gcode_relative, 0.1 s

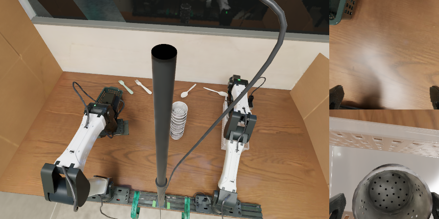R 497 -376 62, -1 -33 -94, -100 1 0, 90. L 239 244 177, 15 5 -99, 23 -97 -1, 92. Camera -112 -8 930, 56 4 -83, 9 -100 2

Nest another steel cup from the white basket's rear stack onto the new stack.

T1 G91 G1 X0.1 Y0.0 Z0.4 A0.0 B0.0 C0.0 S81.7
T2 G91 G1 X0.0 Y0.0 Z0.0 A0.0 B0.0 C0.0 S92.0
